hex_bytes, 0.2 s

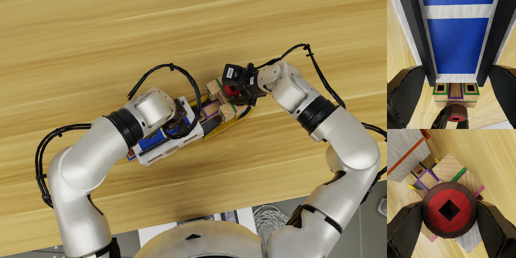R 92 721 239, -43 89 17, 27 -5 96, 51. L -32 722 170, 21 97 12, -48 0 88, 64. Camera 894, 0 98 20, 100 0 0

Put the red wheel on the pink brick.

7F27F9816800800800DD1800800800800800800B6F
